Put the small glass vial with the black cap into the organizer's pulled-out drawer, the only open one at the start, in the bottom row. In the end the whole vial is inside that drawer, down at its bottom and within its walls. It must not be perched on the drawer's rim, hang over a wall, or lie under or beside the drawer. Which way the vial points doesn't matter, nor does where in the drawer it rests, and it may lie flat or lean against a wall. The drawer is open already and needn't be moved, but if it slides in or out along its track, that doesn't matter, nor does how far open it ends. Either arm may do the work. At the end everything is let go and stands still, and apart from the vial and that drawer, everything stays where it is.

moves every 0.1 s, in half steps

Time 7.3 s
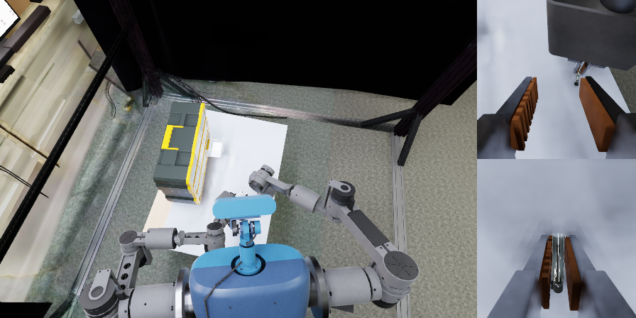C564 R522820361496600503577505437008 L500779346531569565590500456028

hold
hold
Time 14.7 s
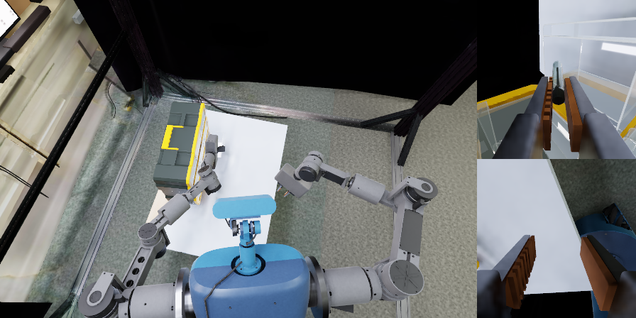C564 R543785350473596491578517439031 L466785416505560580494580440008

L496540499
L498534500
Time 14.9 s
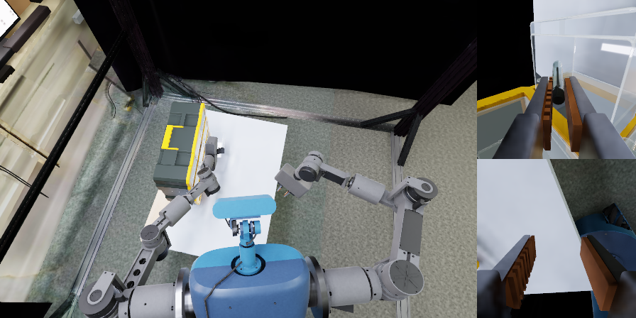C564 R543785350473596491578517439031 L465790416506560580494580440008

L502528498
L502522498
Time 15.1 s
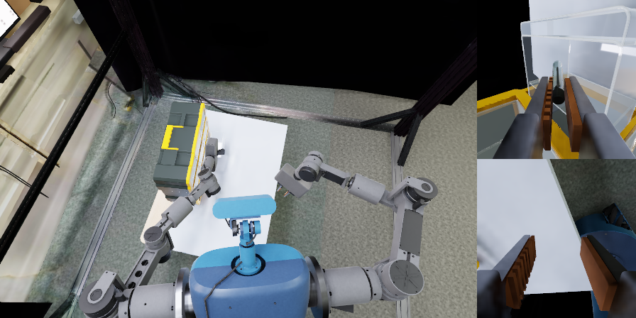C564 R543785350473596491578517439031 L465793416506560580494580440008

L502516500
L502508500
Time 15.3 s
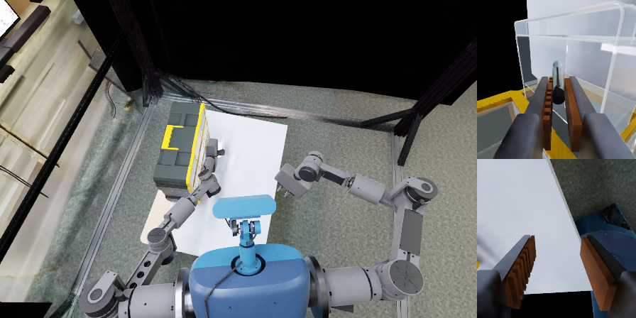C564 R543785350473596491578517439031 L465794417505560580493580440008

hold
hold
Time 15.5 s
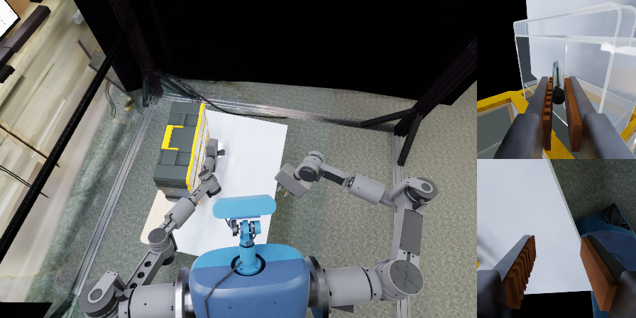C564 R543785350473596491578517439031 L465795417505560580493580440008

hold
L500500498500500500504
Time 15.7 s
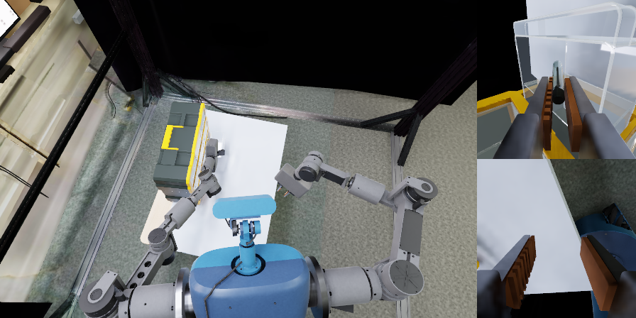C564 R543785350473596491578517439031 L465795417505560580493580440008

L502502498
L500504500500500498500
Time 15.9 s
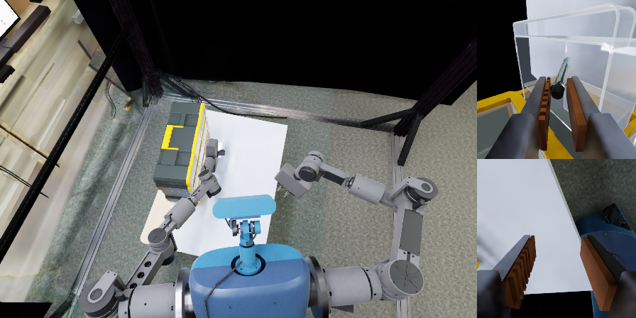C564 R543785350473596491578517439031 L466795416506560580493580440011

L504504499
L502504498500500498500
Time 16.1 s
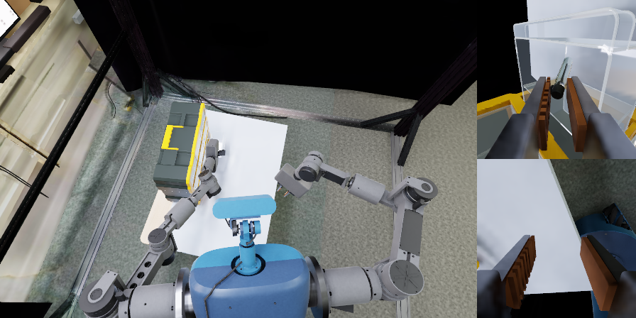C564 R543785350473596491578517439031 L466795416507560580494580441011

hold
L500500500
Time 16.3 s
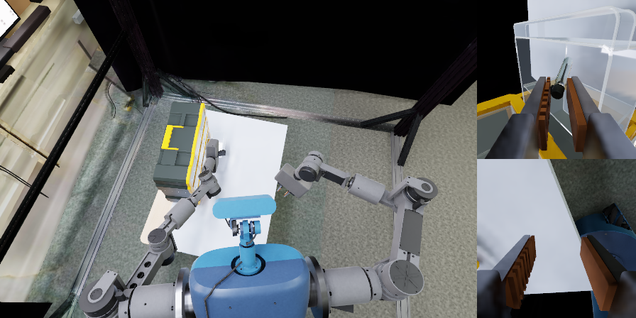C564 R543785350473596491578517439031 L467795416507560580495580441011

hold
hold
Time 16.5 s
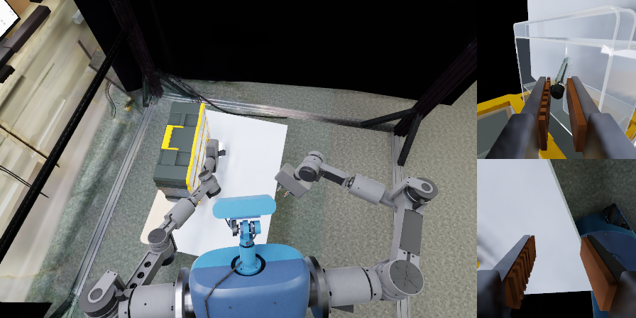C564 R543784350473596491578517439031 L467795416507560580495580441011

hold
L500498500500500500505
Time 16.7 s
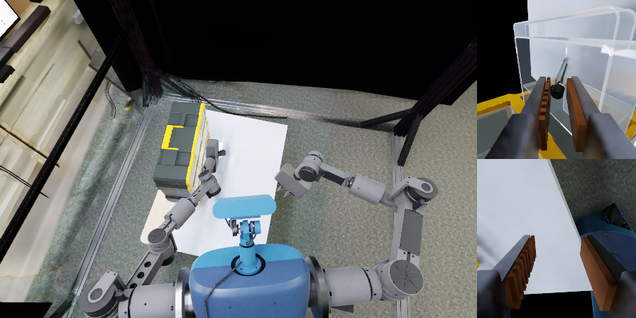C564 R543784350473596491578517439031 L467795416507560580495580441011

L500498500500500500505
L500496502
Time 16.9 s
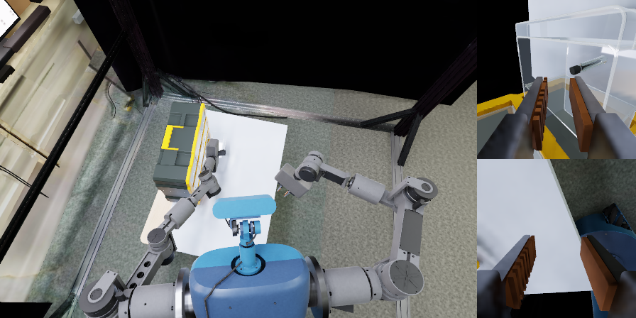C564 R543784350473596491578517439031 L467795416507560580495580441015

L500496502
L502484500
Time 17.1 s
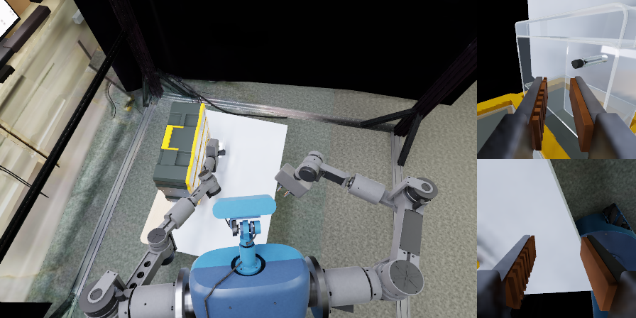C564 R543784350473596491578517439031 L466795417507560580495580441015

L502474498
L500460500
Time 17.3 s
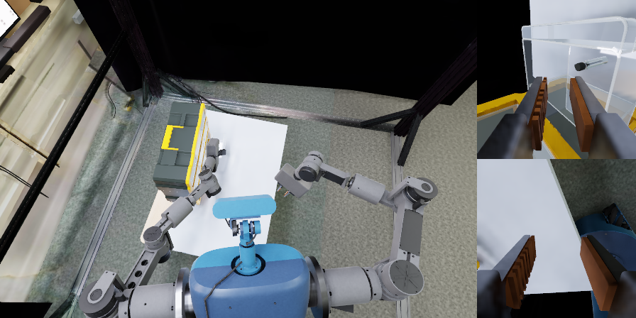C564 R543784350473596491578517439031 L467793416507560580495580440015

L504448501
L506444499
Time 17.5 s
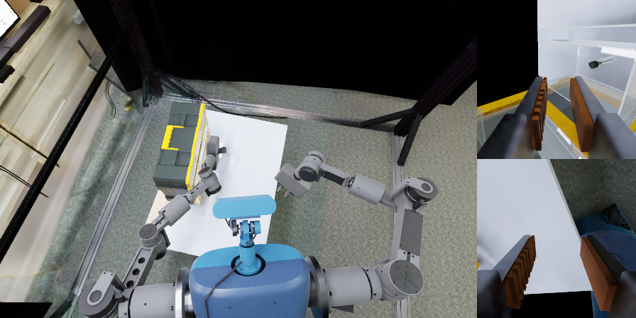C564 R543784350473596491578517439031 L468787416507560580494580440015

L508446499
L508458501
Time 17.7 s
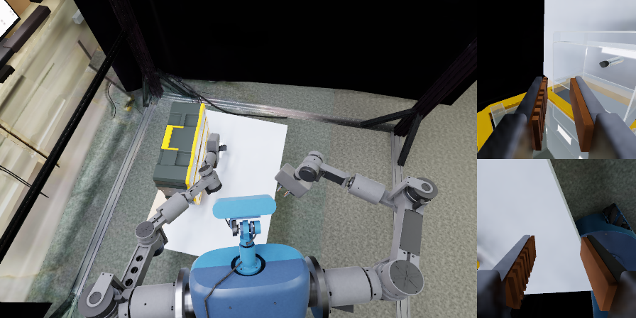C564 R543784350473596491578517439031 L469780416507560580495580440015

L506472501
L504486501
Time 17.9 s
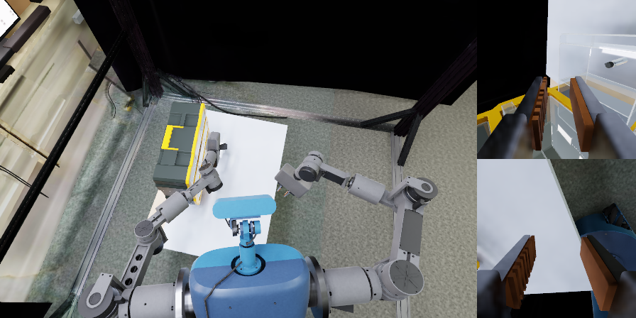C564 R543784350473596491578517439031 L470778416507560580495580440015

L502496500
hold
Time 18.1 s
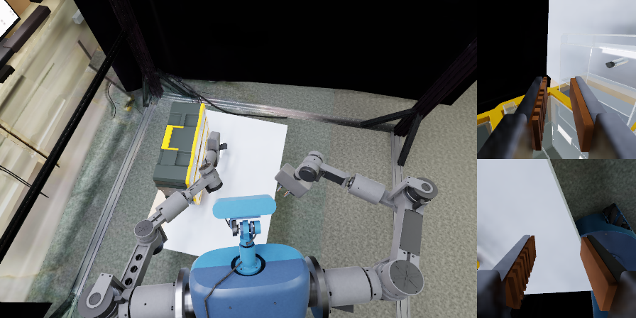C564 R543784350473596491578517439031 L470778416507560580495580440015

hold
hold
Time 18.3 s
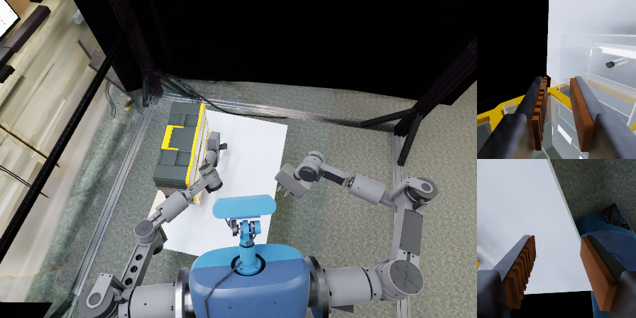C564 R543784350473596491578517439031 L470778416507560580495580440015

hold
hold
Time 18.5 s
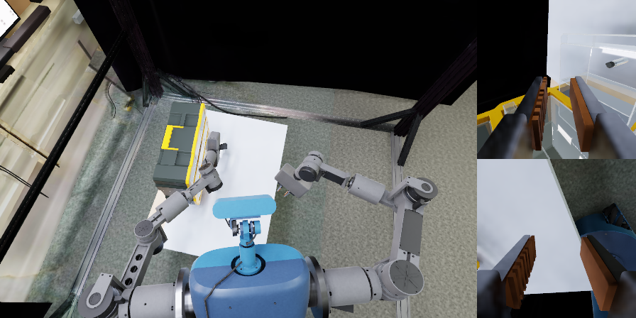C564 R543784350473596491578517439031 L470778416507560580495580440015

hold
hold
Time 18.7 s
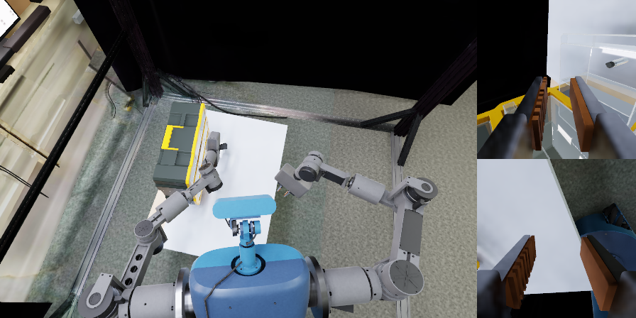C564 R543784350473596491578517439031 L470778416507560580495580440015

hold
hold
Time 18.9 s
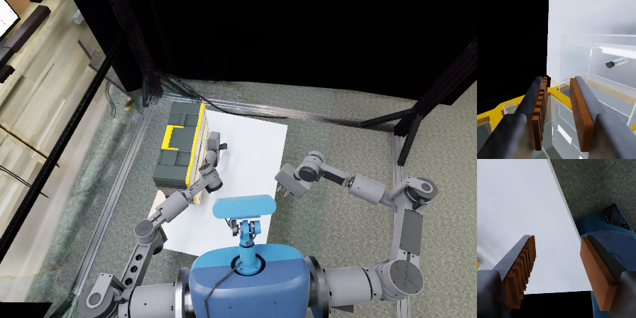C564 R543784350473596491578517439031 L470778416507560580495580440015

hold
hold
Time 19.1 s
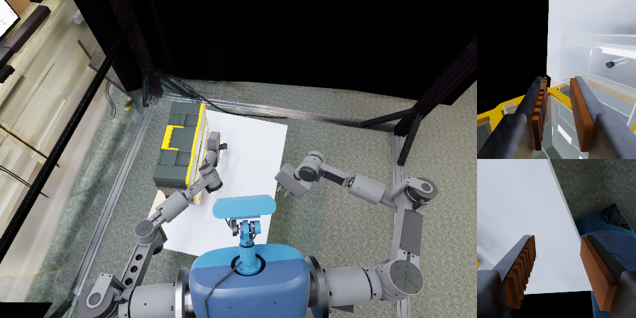C564 R543784350473596491578517439031 L470778416507560580495580440015

done
